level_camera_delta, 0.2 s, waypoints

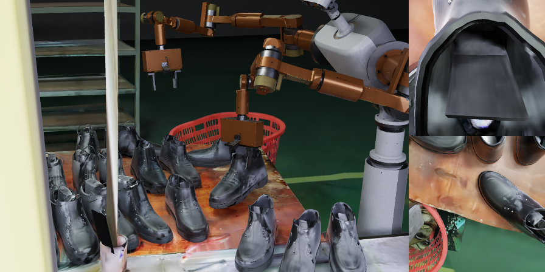R -165 535 2163, 7 99 -16, -89 -1 -45, 84. L 127 702 1734, -2 99 -17, -73 10 67, 63. Camera 847, 0 33 94, 100 0 0

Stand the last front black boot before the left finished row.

R500500500 L481510471496459500459
